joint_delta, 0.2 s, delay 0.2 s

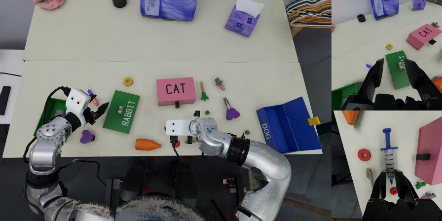R joints -80 -43 79 -16 26 59 44, 284 -36 49, 16 18 -97, 96 18 20, 17. L joints -4 55 30 -29 -38 68 -34, 293 259 139, 78 -29 -55, -35 -94 0, 45. Camera 146 34 691, 27 2 -96, 19 -98 3

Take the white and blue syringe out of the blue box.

R447626540612447371552483 L500500500500500500500501
